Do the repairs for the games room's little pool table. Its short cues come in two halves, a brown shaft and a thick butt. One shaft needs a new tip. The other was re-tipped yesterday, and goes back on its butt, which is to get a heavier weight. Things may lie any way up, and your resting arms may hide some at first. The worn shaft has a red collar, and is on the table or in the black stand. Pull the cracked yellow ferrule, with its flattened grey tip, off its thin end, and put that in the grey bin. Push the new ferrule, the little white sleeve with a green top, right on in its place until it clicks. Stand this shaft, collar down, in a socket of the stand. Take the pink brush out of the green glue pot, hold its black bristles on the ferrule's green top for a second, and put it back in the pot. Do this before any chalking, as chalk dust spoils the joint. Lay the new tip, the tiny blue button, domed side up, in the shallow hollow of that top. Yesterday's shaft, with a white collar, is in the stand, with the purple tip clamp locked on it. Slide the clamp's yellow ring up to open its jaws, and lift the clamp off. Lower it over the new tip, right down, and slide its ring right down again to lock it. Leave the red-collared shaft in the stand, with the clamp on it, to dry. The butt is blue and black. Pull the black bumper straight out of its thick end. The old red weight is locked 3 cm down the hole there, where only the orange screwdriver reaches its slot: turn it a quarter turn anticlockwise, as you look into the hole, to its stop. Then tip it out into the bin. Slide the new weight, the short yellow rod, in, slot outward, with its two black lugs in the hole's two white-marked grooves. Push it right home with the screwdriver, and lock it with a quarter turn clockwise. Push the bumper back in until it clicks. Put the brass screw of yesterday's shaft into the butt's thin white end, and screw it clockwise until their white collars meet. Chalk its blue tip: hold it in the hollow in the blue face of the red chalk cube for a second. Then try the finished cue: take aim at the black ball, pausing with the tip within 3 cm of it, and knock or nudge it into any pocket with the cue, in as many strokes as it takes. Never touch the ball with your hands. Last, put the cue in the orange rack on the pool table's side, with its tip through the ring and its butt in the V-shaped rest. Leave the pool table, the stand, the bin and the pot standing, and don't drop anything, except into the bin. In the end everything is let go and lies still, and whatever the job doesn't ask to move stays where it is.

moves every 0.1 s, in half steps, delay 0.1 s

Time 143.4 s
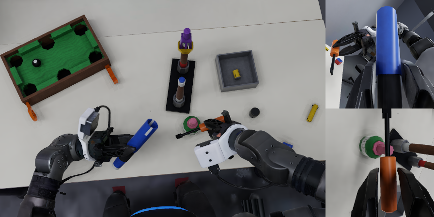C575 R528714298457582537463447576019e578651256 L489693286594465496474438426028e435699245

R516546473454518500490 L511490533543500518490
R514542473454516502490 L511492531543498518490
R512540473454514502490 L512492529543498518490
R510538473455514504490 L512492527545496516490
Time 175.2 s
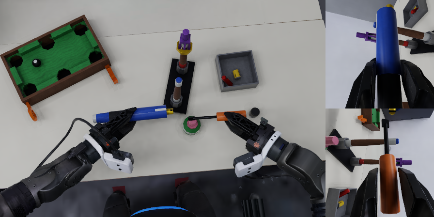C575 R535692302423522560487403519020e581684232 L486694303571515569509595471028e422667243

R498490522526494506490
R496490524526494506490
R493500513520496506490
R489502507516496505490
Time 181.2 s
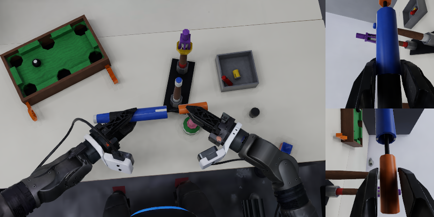C575 R514692304416506554497400506020e573698240 L487694302572514568509595470028e422667243

R517500508 L494500505
R515500507 L492500505
R513500509 L492500505
R513500509 L491500507
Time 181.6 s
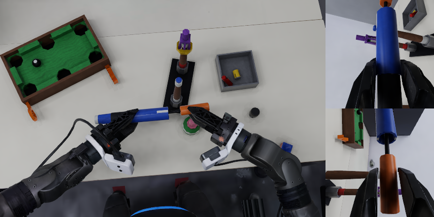C575 R515692304416506553497400507020e574697240 L487694302573514567509595470028e422667243

R513500509 L493502507
R513500509 L494502505
R509500509 L496502504
R507500507
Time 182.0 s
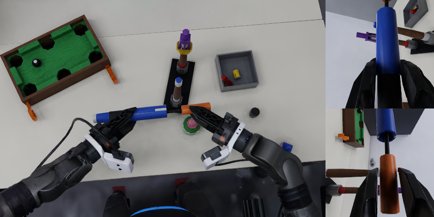C575 R516692304416507554497400508020e574697240 L486694303571514569509595471028e422667243

R506500504
R504500504
hold
hold
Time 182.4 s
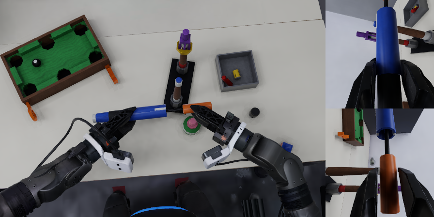C575 R516692305417507555497400508020e574697240 L486694303571515569509595471028e422667243

hold
hold
R500500500500498496490
R500498502499496494490
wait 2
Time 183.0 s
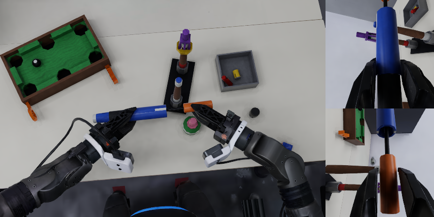C575 R517692305417509554495400508020e575696241 L486694303571515569509595471028e422667243

R492504497
R486504497
R486502497
R484500497
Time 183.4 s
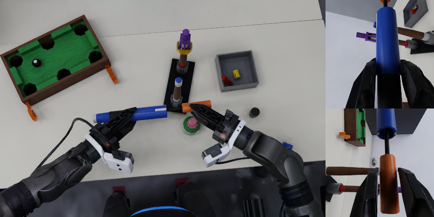C575 R515692305416509554495401509020e575696241 L486694303571515569509595471028e422667243

R482500496
R484500497
R490502497
R494502497
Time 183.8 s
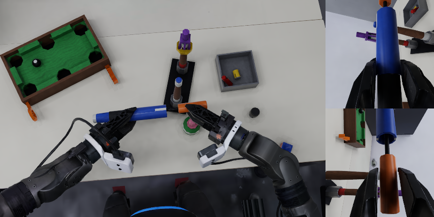C575 R514692305416509554495401509020e574697242 L486694303571515569509595471028e422667243

R494500497
R494500497
R494500497
R496500498
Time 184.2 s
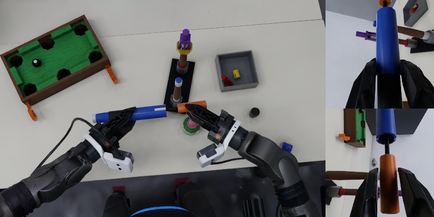C575 R513692305417509554495401509020e574697242 L486694303571515569509595471028e422667243

R498500498
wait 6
R502502498
R506502499
R506502499484500499490 L502498500514500499490
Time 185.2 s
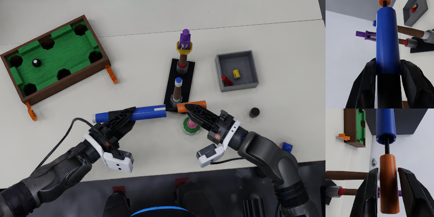C575 R513692305416509554495400508020e574697242 L486694303571515569509595471028e422668243

R504504498468502497490 L500498500526498502490
R502504498456504496490 L498496502538498503490
R502502500452504498490 L498494504540498505490
R502502500452504498490 L498494504542498506490
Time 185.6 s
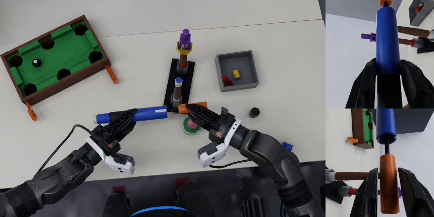C575 R514692305417522552492404528020e576694243 L487694303571504571509599486028e422670244

R502502500452504498490 L498494502542496506490
R500504498452504498490 L496494502542496506490
R500504498450502498490 L496494502542496508490
R502504498450502498490 L498494500542498508490
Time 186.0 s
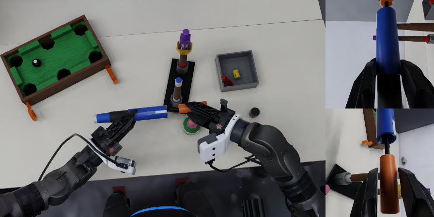C575 R514692305419537545490416553020e577690248 L487693303570489571507599509028e423675245

R502504496450502496490 L498496500542498508490
R502506496450504496490 L498496500542498506490
R502506496450504498490 L498496500542498506490
R502508496450504498490 L498496500540498507490
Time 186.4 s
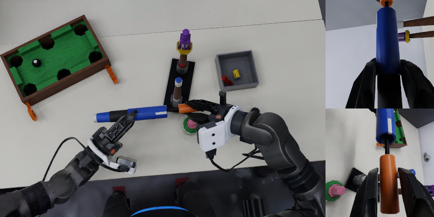C575 R514692305421551534489433574020e577685254 L487693303570475567505595531028e425680246

R502506496450504498490 L498496498542496508490
R502506496450502496490 L498496498542496508490
R502506496448504498490 L500494498542496508490
R504506496464504499490 L498494498530498507490
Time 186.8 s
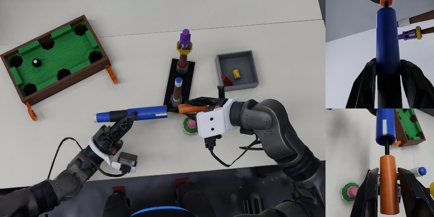C575 R514692304423560520488454588019e576682260 L487693303569463562501587550028e426684248

R504508496478504500490 L500494498518500504490
R504506498504502502490 L500492498510500501490
R504502500522500504490 L498492500508500501490
R518498504528498502490 L498488498508498501490
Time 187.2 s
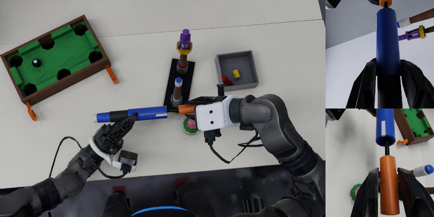C575 R514694304422559520490457590019e576681260 L487694303571462560500585553028e427686248

R530494505524498500490 L498488500510498501490
R545492510514502499490 L498490502506498501490
R553494515504504498490 L494494505504496500490
R551496514500506496490 L491498507
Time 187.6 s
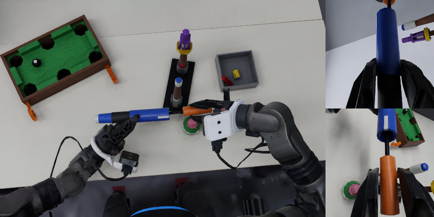C575 R518693303420556523488448584019e578683256 L488692302571459557502582557028e427686249

R535496511 L494502505
R531498511500506498490 L496502504
R531498511 L496502502
R533498511
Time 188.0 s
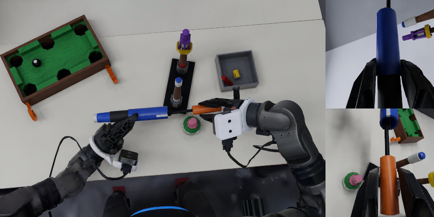C575 R522693304421556523487447584019e579682254 L487692302570459558501582557028e427686249

R531498509
R529494511 L502504500
R527494510 L502504498
R525494510 L502504498
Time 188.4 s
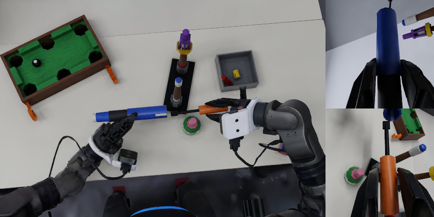C575 R526693304421557523487448584019e579682253 L487692302570459558500582558028e427686249

R519494510 L502504498
R515494509
R511494509
R511494509
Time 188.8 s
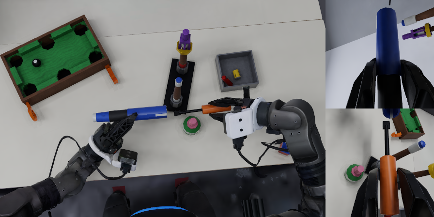C575 R527693304421557523487448584019e579682252 L487692302570459558500582557028e427686249

R511494509
R511494509
R507494507
R504496504
hold
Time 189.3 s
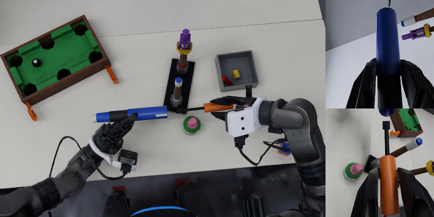C575 R528693305421557525489448585019e580682252 L487692302570459558501582557028e427686249

hold
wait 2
R510528495486498499490
R519558488472494498490
R515554487476494498490
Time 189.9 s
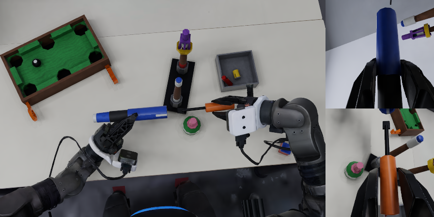C575 R530696305422559521488454588019e579683252 L487692302570459558500582557028e427686249

R508558481480494498490
R502568472484494497490e501508486
R503582466482494496490e502510482
R500556476490496497490
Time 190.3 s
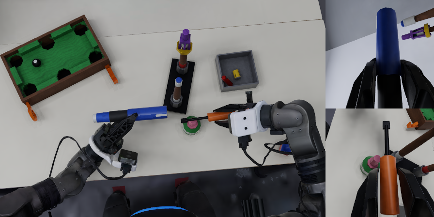C575 R531707301422562511486465592019e579685251 L487692302570459558500582557028e427686249

R498554474490494497490
R497564466488494497490
R498578458486494497490
R499554470490496497490
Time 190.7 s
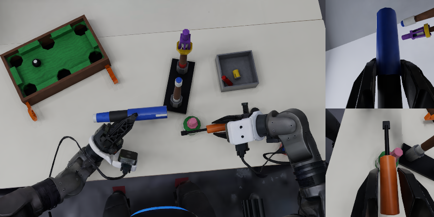C575 R531717296423563506484471594019e579687249 L487692302570459558500582557028e427686249

R497552468490494497490
R495560459488494497490
R494568451486492497490
R495564465492494497490
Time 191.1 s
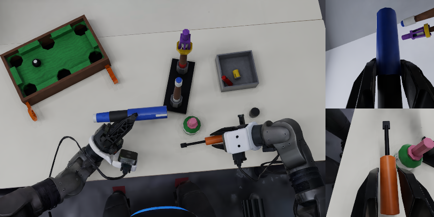C575 R531726291424564500481477596019e578690246 L487692302570459558500582557028e427686249

R496558480496496500490
R497548488
R497538490
R497522492
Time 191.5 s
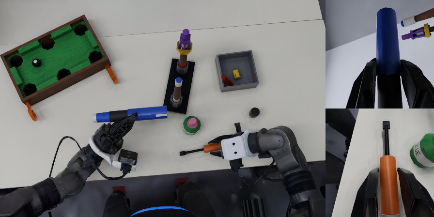C575 R531734289424565499481479596019e576693246 L487692302570459558500582557028e427686249

R495512492e502498502
R493506491e504494502
R493506489
R495504490496498500516
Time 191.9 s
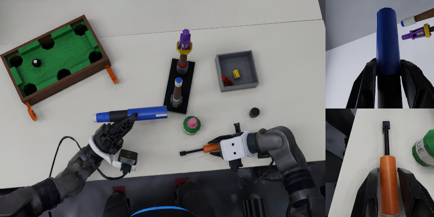C575 R531735289424565500481478596019e576693246 L487692302570459558500582557028e427686249

R497504490496496500516
R497504490498496500513
R497502494
hold
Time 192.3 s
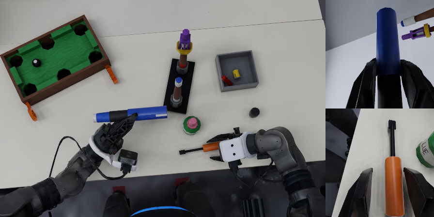C575 R531735288424565498479479595034e576693246 L487692302570459558500582557028e427686249

hold
hold
R512478501
R526458500
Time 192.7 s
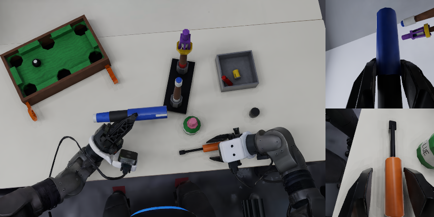C575 R531735288424565497479479595034e577692245 L487692302570459558500582557028e427686249

R534440499498510500500
R532436497498520502500
R526436500496532502500
R523436508496540502500
